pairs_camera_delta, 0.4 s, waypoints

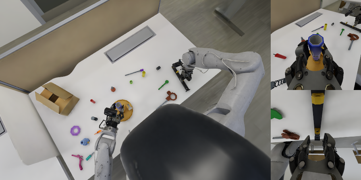R 383 -77 1023, 10 54 84, 91 -39 14, 45. L -105 102 841, 23 -82 52, 97 22 -7, 39. Camera 1007, 0 -30 -95

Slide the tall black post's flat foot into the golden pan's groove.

R: grip=-1 | L: position x=+0 y=+0 z=+4 rotation rx=+0.5 ry=+0.1 rz=-0.1 grip=-24
